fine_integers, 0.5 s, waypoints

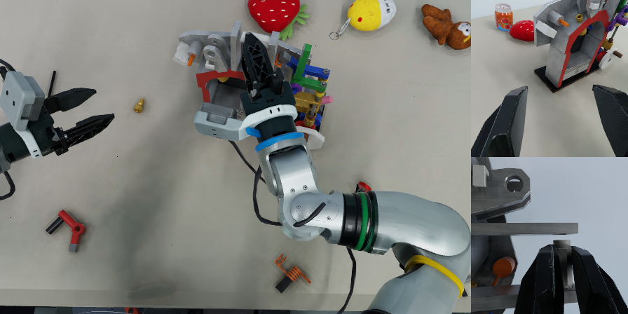R 392 -60 247, 95 27 14, -16 4 99, 14. L 349 153 168, 58 -77 -26, -77 -62 14, 52. Camera 80 -42 663, 36 0 -93, 0 -100 0
39166,-5965,24671,9134,13115,14233,1394,34926,15295,16792,19333,-8029,13833,5161

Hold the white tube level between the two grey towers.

39182,-5967,24680,9122,13112,14243,0,37441,14925,11400,25460,-5398,11339,4989
